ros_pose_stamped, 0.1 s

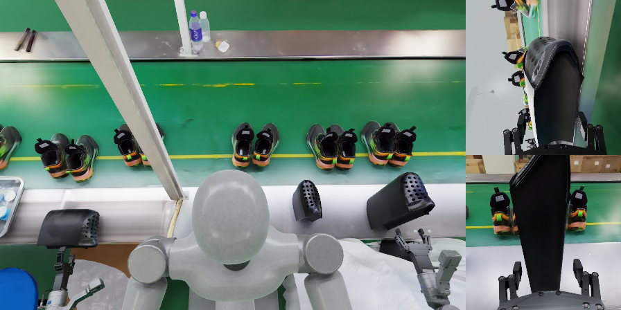R 82 -604 231, 97 -6 -22, -5 -100 5, 69. L 60 628 91, 96 15 -22, -23 1 -97, 69. Camera -106 14 1185, 47 -2 -88, -2 -100 1
right_pose: {position: {x: 0.0819, y: -0.6038, z: 0.2310}, orientation: {x: 0.781, y: -0.003, z: 0.623, w: 0.033}}
right_gripper: {position: 0.0693}
left_pose: {position: {x: 0.0603, y: 0.6276, z: 0.0905}, orientation: {x: -0.583, y: 0.521, z: -0.394, w: 0.484}}
left_gripper: {position: 0.0690}

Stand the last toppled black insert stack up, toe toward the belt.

right_pose: {position: {x: 0.0821, y: -0.6040, z: 0.2311}, orientation: {x: 0.781, y: -0.003, z: 0.624, w: 0.034}}
right_gripper: {position: 0.0704}
left_pose: {position: {x: 0.0688, y: 0.6274, z: 0.0820}, orientation: {x: -0.579, y: 0.517, z: -0.399, w: 0.488}}
left_gripper: {position: 0.0702}
